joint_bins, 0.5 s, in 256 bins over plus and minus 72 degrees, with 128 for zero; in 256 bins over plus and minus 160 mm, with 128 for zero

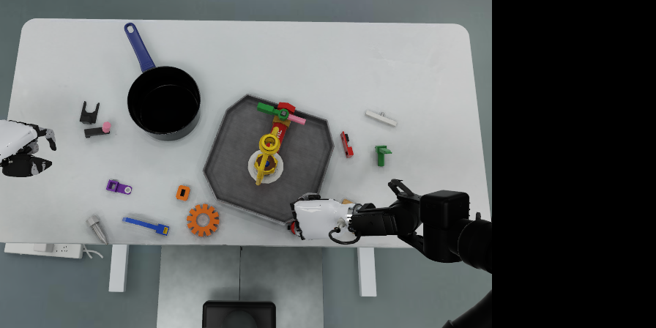R joints 101 -40 -51 101 -130 -27 13, 294 -160 25, -4 -16 -99, -28 95 -14, 48, tips -53 103 197, -54 185 185, -64 128 153, -84 130 144, -104 131 134. L joints -91 75 28 -76 71 -14 -30, 402 388 149, -11 -64 -76, 98 -17 0, 22, tips 38 128 191, 44 180 195, 56 131 159, 76 135 150, 96 137 141. Camera 181 -6 993, 24 0 -97, 2 -100 0

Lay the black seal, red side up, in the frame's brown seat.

106 139 144 101 125 104 149 139 128 128 128 128 128 128 128 128 128 128 128 128 128 128 128 128 128 128 128 128 128 128 69 128 128 128 128 128 128 128 128 128 128 128 128 128 128 128
